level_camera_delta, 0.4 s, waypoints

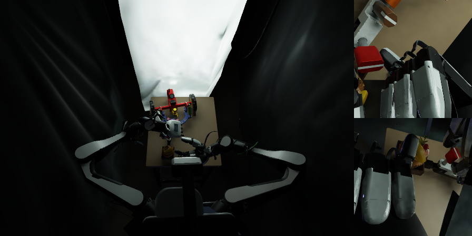R 24 975 378, -74 9 67, 37 -78 51, 65, tips 47 118 64, 48 28 72, 27 74 -2, 39 71 -18, 48 69 -36. L -36 1069 478, -7 97 -25, 96 14 26, 24, tips 33 -103 64, 36 -43 72, 25 -74 9, 40 -72 -4, 57 -69 -15. Camera 1163, 1 87 49, 100 -1 0

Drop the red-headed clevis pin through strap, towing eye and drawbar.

R500500500500500500505t500499500i500500500r500500500l500500500 L499504501500500500476
